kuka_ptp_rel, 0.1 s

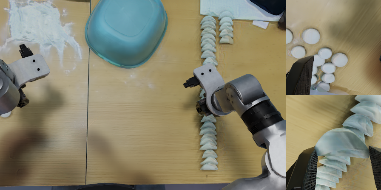R joints -88 -77 88 5 102 72 -3, 248 -239 78, 4 0 -100, 42 -91 2, 41. L joints -85 71 -74 -10 -24 76 -68, 272 205 111, 0 -2 -100, -86 -51 1, 56. Camera 135 4 865, 17 -10 -98, 0 -99 10

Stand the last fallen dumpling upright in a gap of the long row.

R: PTP_REL {A1 5.23, A2 -4.60, A3 0.06, A4 -4.25, A5 0.41, A6 -11.31, A7 -1.18}
R: GRIP(40.0)
L: GRIP(56.5)
